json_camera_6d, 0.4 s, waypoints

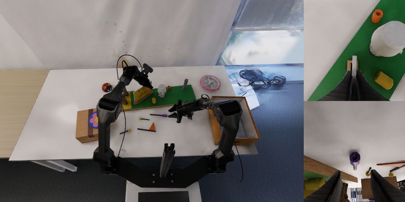R 124 84 1042, -72 30 62, -13 83 -55, 37. L -26 -115 1050, 39 22 90, 65 62 -44, 5. Camera 966, -1 -55 -84
{"right": {"position": [0.124, 0.084, 1.042], "rotation": [0.681, 0.477, 0.556, -0.130, 0.825, -0.549], "gripper": 0.037}, "left": {"position": [-0.026, -0.115, 1.050], "rotation": [0.653, -0.751, -0.096, 0.651, 0.622, -0.435], "gripper": 0.005}}

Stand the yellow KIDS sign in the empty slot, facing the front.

{"right": {"position": [0.124, 0.084, 1.042], "rotation": [0.680, 0.477, 0.557, -0.129, 0.826, -0.549], "gripper": 0.037}, "left": {"position": [-0.027, -0.114, 1.054], "rotation": [0.657, -0.749, -0.085, 0.652, 0.621, -0.435], "gripper": 0.000}}
